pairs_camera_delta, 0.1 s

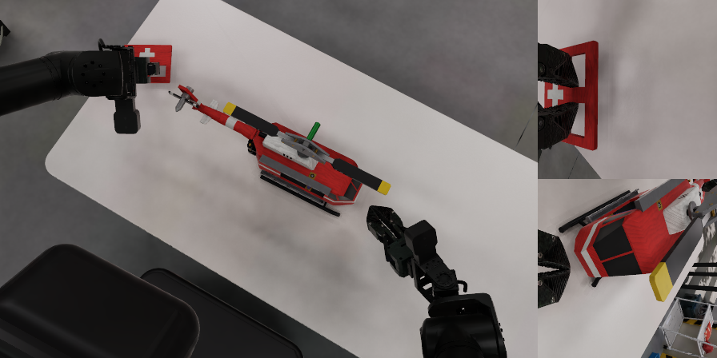R 226 70 1132, -37 -56 74, 89 -44 12, 0. L -292 -263 1236, 0 -23 97, -100 0 0, 18. Camera 1179, 0 -26 -97

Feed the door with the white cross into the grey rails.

R: position x=+0 y=+0 z=+0 rotation rx=-0.1 ry=+0.0 rz=+0.0 grip=+1 | L: position x=+1 y=-3 z=-2 rotation rx=+0.4 ry=+0.1 rz=-0.2 grip=-18
